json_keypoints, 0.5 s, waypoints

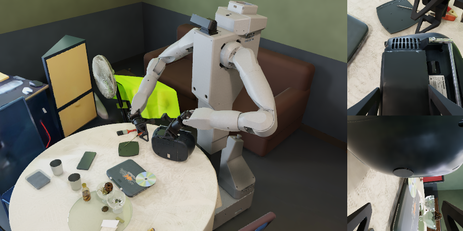R 488 -97 105, 6 97 -25, 24 23 94, 82. L 430 67 215, 31 -57 -76, -82 -57 9, 55. Camera 1220 1334 1364, -46 -69 -56, -83 55 0
{"right": {"points": [480.7, -212.6, 134.6, 475.2, -108.2, 56.6, 500.2, -84.9, 152.8]}, "left": {"points": [392.2, 135.8, 305.4, 399.0, 45.6, 218.0, 460.7, 88.3, 211.2]}}

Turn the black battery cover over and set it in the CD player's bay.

{"right": {"points": [480.8, -212.6, 134.5, 475.2, -108.3, 56.2, 500.4, -84.9, 153.0]}, "left": {"points": [391.5, 135.8, 301.4, 392.2, 41.6, 214.8, 464.8, 91.8, 206.3]}}
